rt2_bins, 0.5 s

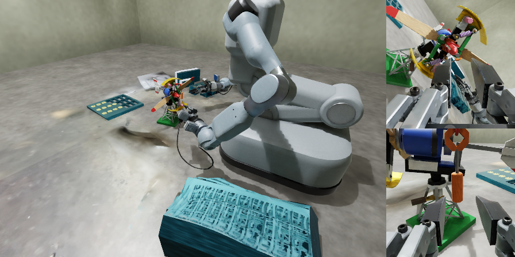R 436 -169 185, 60 79 -9, 80 -61 1, 34. L 252 238 277, 81 -59 6, -33 -36 87, 22. Camera -277 1069 770, 41 -73 -54, -87 -49 1

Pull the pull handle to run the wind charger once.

1 128 128 128 128 128 128 167 128 128 128 128 128 128 201
